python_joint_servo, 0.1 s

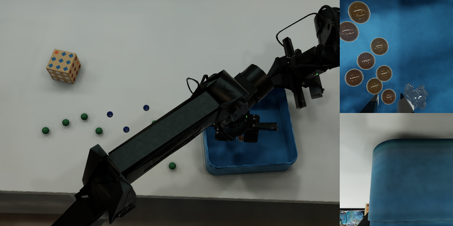R joints -1 137 118 -73 -41 83, 458 -193 56, -5 66 -75, -100 -7 1, 3. L joints -50 153 147 -70 7 -41, 344 -136 22, 2 -27 -96, -17 -95 26, 21. Camera 26 0 872, 40 3 -91, 2 -100 -2
right.servo_j([-0.009, 2.399, 2.064, -1.282, -0.724, 1.457])
right.gripper.move(0.003)
left.servo_j([-0.864, 2.678, 2.564, -1.222, 0.131, -0.715])
left.gripper.move(0.021)

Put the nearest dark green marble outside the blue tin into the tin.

right.gripper.move(0.000)
left.servo_j([-0.860, 2.606, 2.514, -1.244, 0.130, -0.710])
left.gripper.move(0.020)
